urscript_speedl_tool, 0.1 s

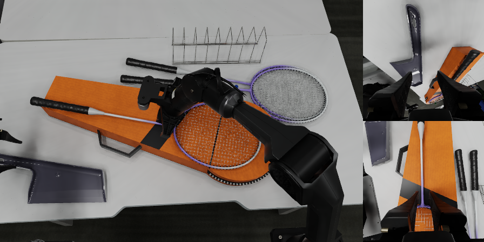R -36 783 353, -38 92 6, 20 1 98, 23. L -418 794 246, 37 91 18, 14 -25 96, 58. Camera 908, 2 92 40, 100 -2 0

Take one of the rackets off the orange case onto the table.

speedl(in_tool([-0.007, 0.000, 0.029, 0.00, 0.00, 0.00]), a=5) # right
rq_move(194) # right
speedl(in_tool([0.000, 0.000, 0.000, 0.00, 0.00, 0.00]), a=5) # left
rq_move(106) # left
